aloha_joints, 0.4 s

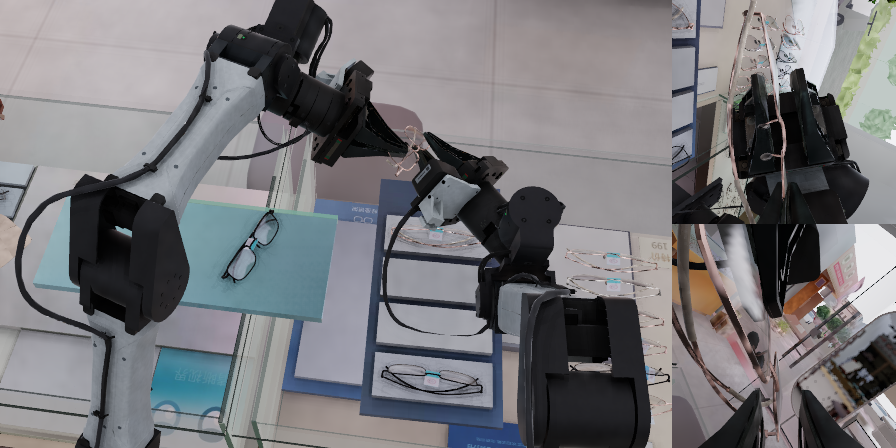R joints 10 105 48 65 -39 -45, 450 -46 224, 66 75 10, 44 -48 76, 20. L joints -13 117 115 -62 58 -46, 415 -10 259, 3 -88 -47, 30 -44 84, 2. Camera -155 -65 976, 52 12 -84, 22 -98 0
[-0.218, 2.040, 2.008, -1.088, 1.021, -0.802, 0.02, 0.174, 1.837, 0.829, 1.133, -0.676, -0.793, 0.21]

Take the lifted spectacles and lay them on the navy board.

[-0.218, 2.040, 2.008, -1.088, 1.021, -0.801, 0.00, 0.175, 1.837, 0.829, 1.130, -0.675, -0.805, 0.15]
